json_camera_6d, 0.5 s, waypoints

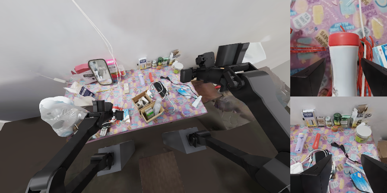R 245 -139 446, -17 -41 90, 97 -21 9, 41. L -233 117 605, 4 -3 100, 100 7 -4, 53. Camera 631, -1 -44 -90
{"right": {"position": [0.245, -0.139, 0.446], "rotation": [-0.147, -0.888, -0.435, 0.974, -0.207, 0.094], "gripper": 0.041}, "left": {"position": [-0.233, 0.117, 0.605], "rotation": [0.065, -0.997, -0.034, 0.997, 0.066, -0.040], "gripper": 0.053}}

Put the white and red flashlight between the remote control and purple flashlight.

{"right": {"position": [0.245, -0.139, 0.447], "rotation": [-0.141, -0.893, -0.428, 0.975, -0.200, 0.096], "gripper": 0.043}, "left": {"position": [-0.232, 0.120, 0.616], "rotation": [0.047, -0.998, -0.036, 0.998, 0.049, -0.032], "gripper": 0.054}}
